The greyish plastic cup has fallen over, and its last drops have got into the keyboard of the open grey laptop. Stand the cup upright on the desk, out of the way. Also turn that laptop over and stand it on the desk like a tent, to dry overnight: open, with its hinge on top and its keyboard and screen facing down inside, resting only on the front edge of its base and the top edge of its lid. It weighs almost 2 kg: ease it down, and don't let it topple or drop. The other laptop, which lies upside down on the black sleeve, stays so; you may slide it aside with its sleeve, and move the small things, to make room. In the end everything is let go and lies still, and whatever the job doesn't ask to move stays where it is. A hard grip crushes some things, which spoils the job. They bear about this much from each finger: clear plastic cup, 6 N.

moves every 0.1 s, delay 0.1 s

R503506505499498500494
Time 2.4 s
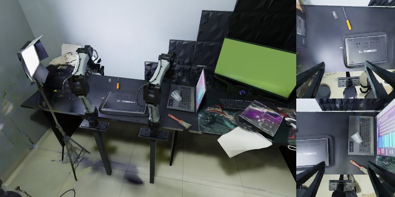C539 R534663506507587549599501484098 L400665530511590541598496481098

R506511509497496499494
R511521518494492499500
R515529524492489499500
R516531526493488499500
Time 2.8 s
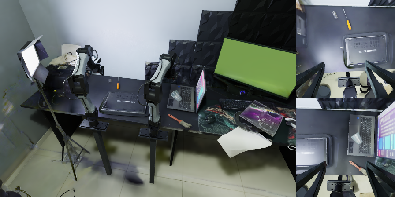C539 R537668510506589545599499488093 L400665530511590541598496481098

R515530526494486499500
R514528526494485499500
R515529528494484499500
R510519521496488499500
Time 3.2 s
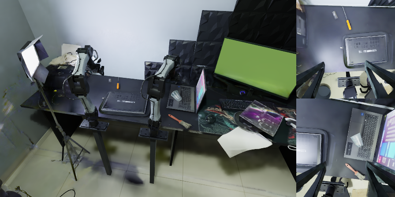C539 R542679518501594535600499501093 L400665530511590541598496481098

R511515522497488499500
R512514523497487498500
R516520528496486498500
R511519519496489499500
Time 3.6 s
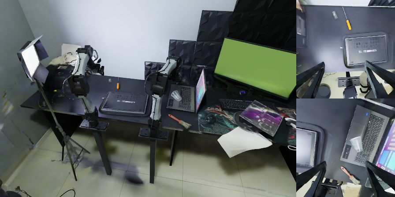C539 R546686525499595531599497513093 L400665530511590541598496481098

R511520518495489499500
R513519520495488499500
R517522525493487498500
R512521515493490499500
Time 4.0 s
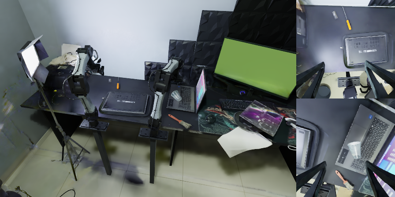C539 R550692532497596527598497522093 L400665530511590541598496481098

R510521509492490500500
R508515507493490499500
R510514510494491499500
R508516508493492500500
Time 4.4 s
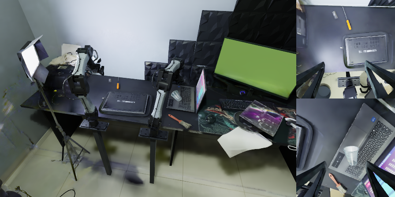C539 R555700539496598522595496532093 L400665530511590541598496481098

R506515504493493500500
R504511500494495501500
R502508498494495501500
R502507498494496501500
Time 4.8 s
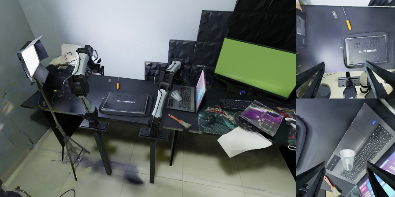C539 R557703542496598518593497538093 L400665530511590541598496481098

R502508499494496501500
R501510498494497501500
R501510497494497501500
R500508496494497501500
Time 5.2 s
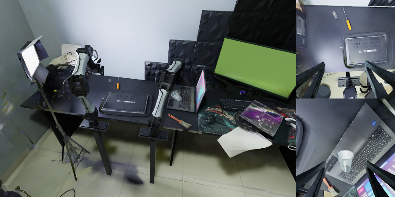C539 R558705543496599516592497540093 L400665530511590541598496481098

R499505496495498501500
R498504495496498502500
R497504494496499502500
R497504494496499502500
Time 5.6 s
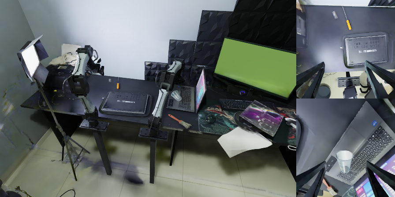C539 R559706544496599515591497541093 L400665530511590541598496481098

R497503494496499502500
R498503495497499502500
R498502497
R499501498
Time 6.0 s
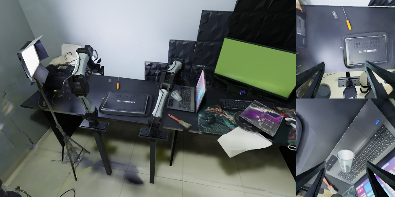C539 R558707543495599513591499542093 L400665530511590541598496481098

hold
hold
hold
hold
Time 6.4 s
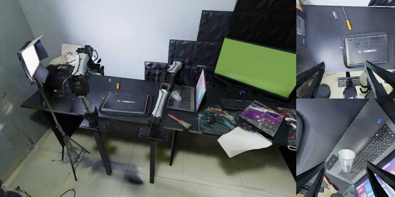C539 R558707542495599512591500542093 L400665530511590541598496481098

R501510500497501499500
R502520499494501497500
R503530498491502496500
R504534497490502495500
R502533496490503494500
R500529497491502495500
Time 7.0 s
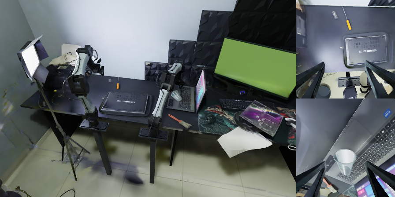C539 R560715541497600503591501541093 L400665530511590541598496481098

R500523498493502495500
R500518499494502495491
R500516498495502496491
R499515498495502497500
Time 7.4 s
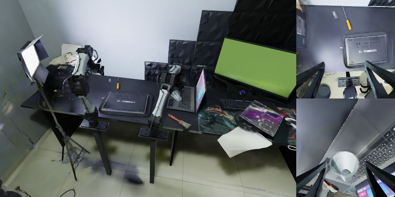C539 R560721541500600498592501540084 L400665530511590541598496481098

R499515498495501497500
R498515498495501497500
R498514498495501497500
R498510499496501497500
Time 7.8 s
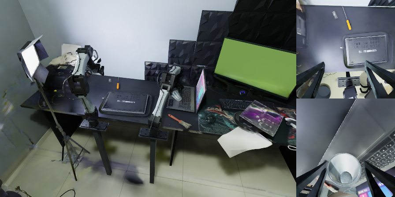C539 R560724541501600494592501539084 L400665530511590541598496481098

R498508499497501498500
R498505499
R498502500
R498502500
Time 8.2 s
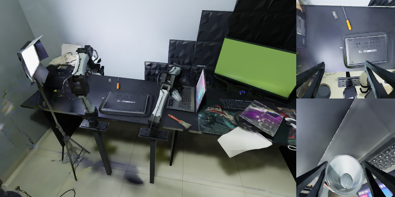C539 R560726541501600493592502539084 L400665530511590541598496481098

R498502500
R498502500
R498502500
hold
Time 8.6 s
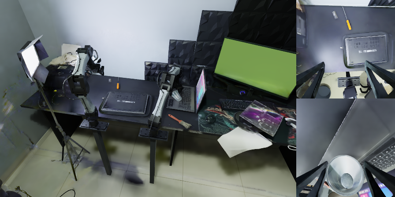C539 R560726541503600492592501539084 L400665530511590541598496481098

R500502499
R500502498
R500501498
hold
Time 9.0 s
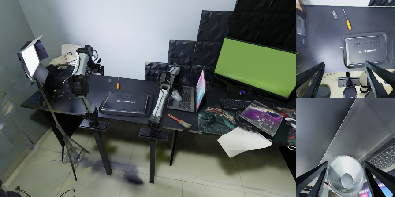C539 R560726541503600491592501539084 L400665530511590541598496481098

hold
hold
R500499500500500500486
R500499500500500500486
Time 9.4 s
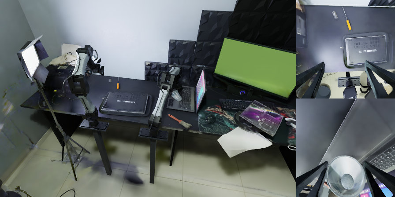C539 R560726541503600491592501539077 L400665530511590541598496481098

R500499500500500500493
hold
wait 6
R500499500500500500509
R500499500500500500509
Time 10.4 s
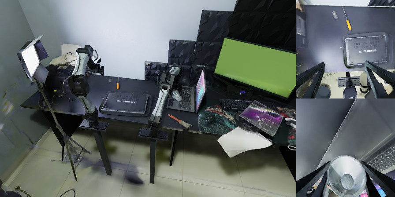C539 R560726541503600491592501539074 L400665530511590541598496481098

R500499500501500500505
hold
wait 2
R500500501501500499495
R501499501501500499495
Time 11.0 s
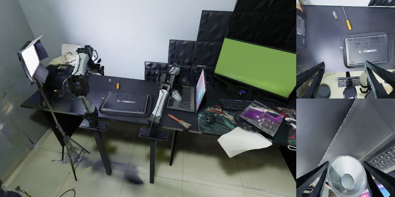C539 R560726540503600491592501539078 L400665530511590541598496481098

R501498501
R501496501
R500496501
R500495501
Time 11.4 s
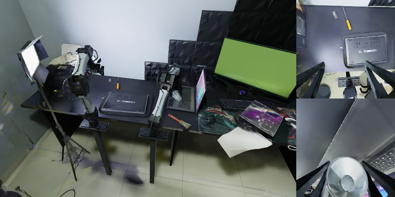C539 R560728540503600491592501539075 L400665530511590541598496481098

R501495501501500500494
R500495501501500500494
R500495501
R500495501
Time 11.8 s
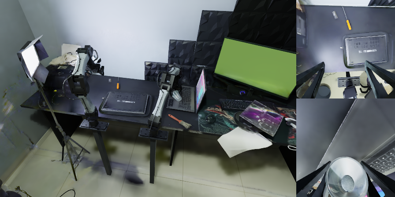C539 R560728540503600491592501539069 L400665530511590541598496481098

R500495501
R500495501
R500496501
R500497500
hold
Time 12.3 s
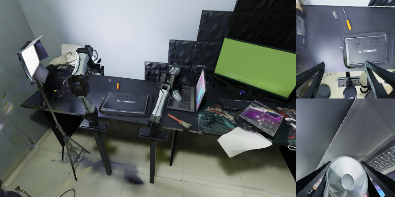C539 R560727541503600492592500539069 L400665530511590541598496481098

hold
hold
hold
hold
R501501500499500500509
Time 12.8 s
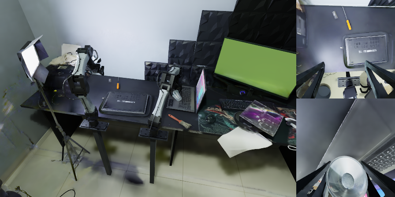C539 R560726541503600492592500539069 L400665530511590541598496481098

R501501500499500500509
R501501500500500500505
R500505499
R499505498
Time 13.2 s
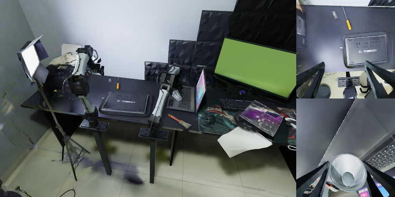C539 R560725541504600493592500539077 L400665530511590541598496481098

R499505498
R500505499499500500495
R500503500500500500495
R500502501
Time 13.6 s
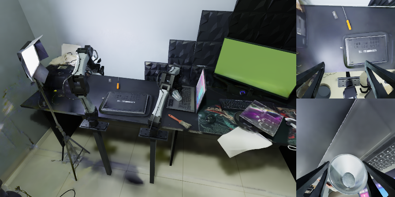C539 R560726541503600492592500539073 L400665530511590541598496481098

R500502500
hold
hold
R500500501500500500495
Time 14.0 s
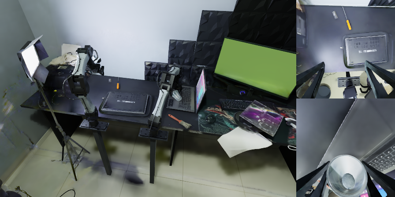C539 R560726540503600492592500539073 L400665530511590541598496481098

R500499500500500500495
hold
hold
hold
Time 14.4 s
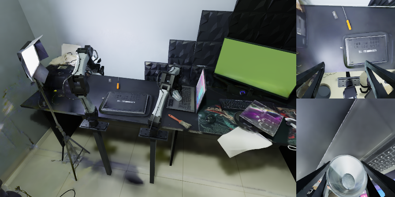C539 R560726540503600492592500539069 L400665530511590541598496481098

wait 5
R499497499
R498495498499500501500
R494488502502500502500
R491481506505500504500
R483472514512500506500
R475463522518501508500
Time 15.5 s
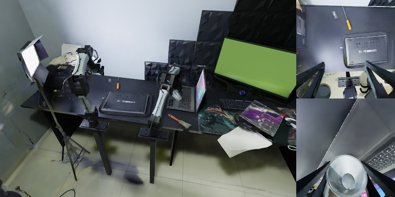C539 R559724541501600493592501538069 L400665530511590541598496481098

R464455530524501509500
R456454536527502509500
R452465536524501510500
R453474536522501509500
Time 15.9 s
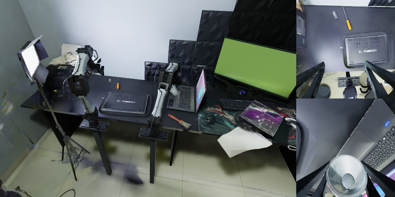C539 R548709548495599516593498538069 L400665530511590541598496481098

R458482533519502509500
R459486532518502508500
R459484533518502508500
R458482534519502508500
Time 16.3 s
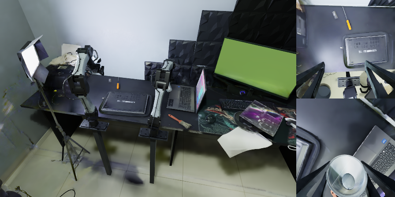C539 R536706555489595529593499537069 L400665530511590541598496481098

R456481535519501507500
R456482534518501507500
R456483535518501507500
R470486527515501506500
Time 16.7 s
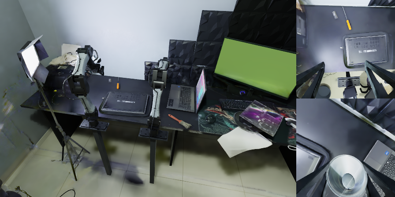C539 R523703562485590541593498537069 L400665530511590541598496481098

R470487527515501506500
R467486528515501506500
R460485531517501507500
R466485526514500506500
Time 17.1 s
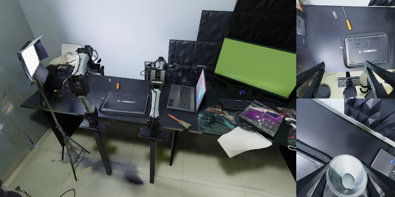C539 R514702568482585549593499536069 L400665530511590541598496481098

R466485526515500506500
R467484528516501506500
R460485530517501507500
R467485525514500505500
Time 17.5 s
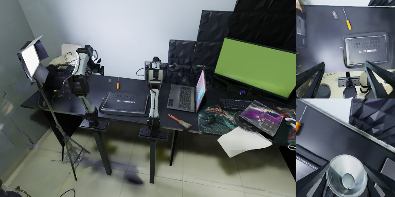C539 R504702573478580556593499536069 L400665530511590541598496481098

R466485527515500505500
R468487529516501505500
R463490531517502506500
R470494525513501505500
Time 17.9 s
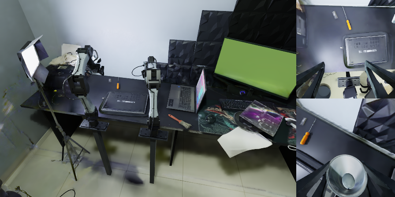C539 R494699577475573563593499537069 L400665530511590541598496481098

R468496526513501505500
R468499529514502505500
R463504533514502506500
R469509526511501505500
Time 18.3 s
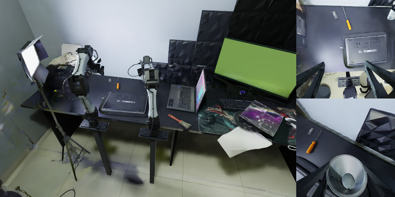C539 R483695583472563572593498538069 L400665530511590541598496481098

R468512526511501505500
R468508528513502505500
R463506532515502506500
R469507526512501505500
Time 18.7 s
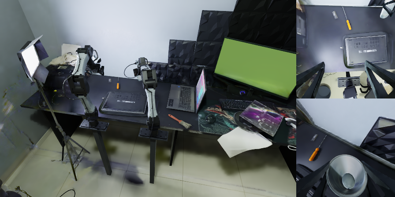C539 R473697588469556577592499538069 L400665530511590541598496481098

R468504527514501506500
R467498530517502507500
R462495534520502508500
R455498533521501509500
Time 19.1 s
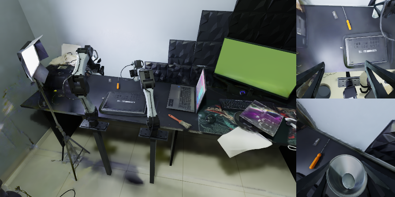C539 R463701593467549581592499539069 L400665530511590541598496481098

R453499532522501509500
R459497530522501509500
R463501528520501509500
R466505525518501509500
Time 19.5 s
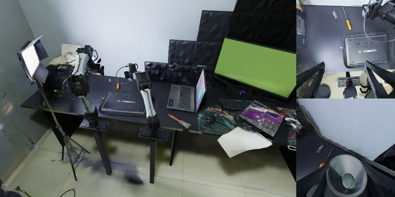C539 R449706600463536586592499540069 L400665530511590541598496481098

R471506521516502508500
R475510516513501506500
R479511513510501505500
R483509512509501505500
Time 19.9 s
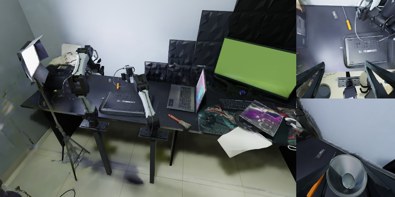C539 R442711603462529588591499540069 L400665530511590541598496481098

R487507510508501504500
R489507508507501504500
R490507507506501503500
R490507506506500503500
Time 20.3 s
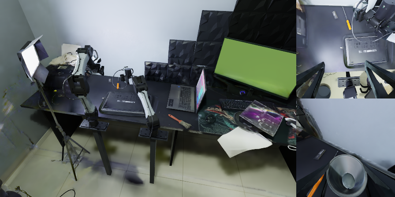C539 R440715605461526588591498540069 L400665530511590541598496481098

R491507505506500503500
R492509505505500503500
R493509504505500503500
R493507504505500503500
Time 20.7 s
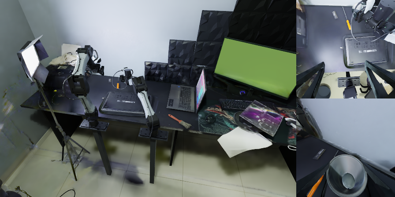C539 R439717606461526588591498540069 L400665530511590541598496481098

R494505503505500503500
R494504503505500503500
R494504503505500503500
R494504503505500503500
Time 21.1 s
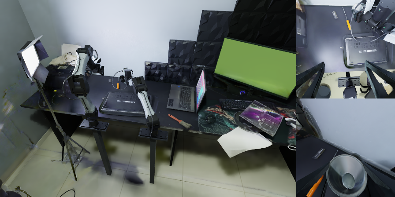C539 R439718606461526588591498540069 L400665530511590541598496481098

R494505503505500503500
R494505503505500503500
R494505502504500503500
R494504502504500502500
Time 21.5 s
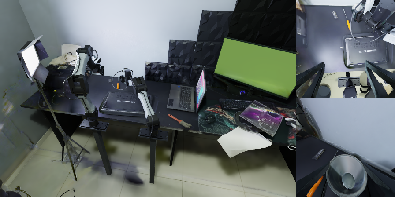C539 R438719606461524589591499540069 L400665530511590541598496481098

R496500501503500502500
R497500501
hold
hold
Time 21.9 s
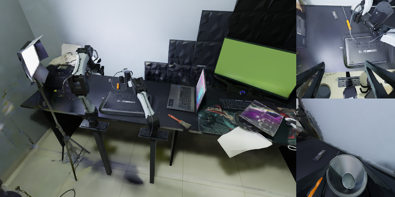C539 R437719607460521589591499541069 L400665530511590541598496481098

hold
hold
R501500500500501500521
R501500500500501500521
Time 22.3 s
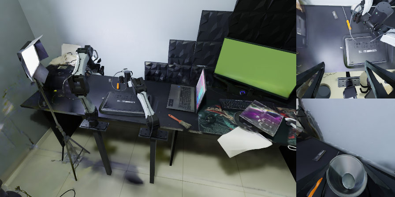C539 R437719607461521589591499540079 L400665530511590541598496481098

R501500500500500500511
hold
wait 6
R500500498499499498509
R501500496498498497509
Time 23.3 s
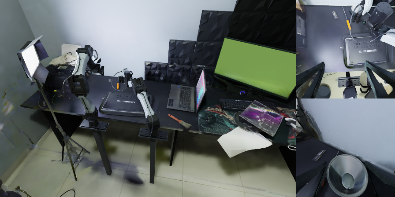C539 R437719607461521590592499540093 L400665530511590541598496481098

R503499489495496494505
R505498482491493490500
R512490471488489486500
R516470465489486484500
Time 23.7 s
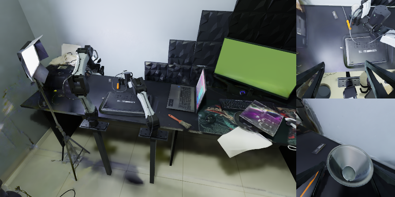C539 R438727601459534585589497545098 L400665530511590541598496481098

R522454463491486485500
R526452464493486486500
R525464466493488487500
R525480462491488487500
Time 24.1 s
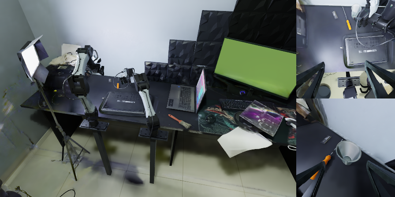C539 R445714592454545577583489555098 L400665530511590541598496481098

R526489458489488486500
R527490455488488486500
R530484455490488487500
R531480455491488488500
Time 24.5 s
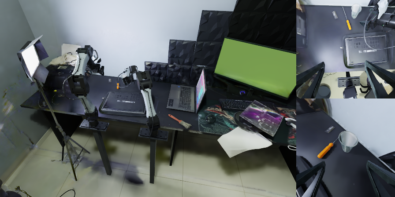C539 R451714583454557568576486563098 L400665530511590541598496481098

R531481453491488489500
R522486464493491492500
R521490462493491492500
R523492459492490491500
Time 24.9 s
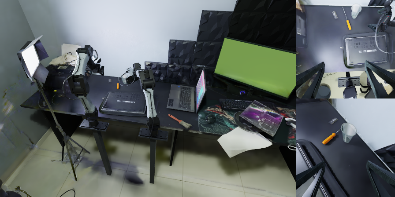C539 R461709573455566560569483570098 L400665530511590541598496481098

R529492453491489490500
R523488464494492493500
R524487463494491493500
R524491459493490492500
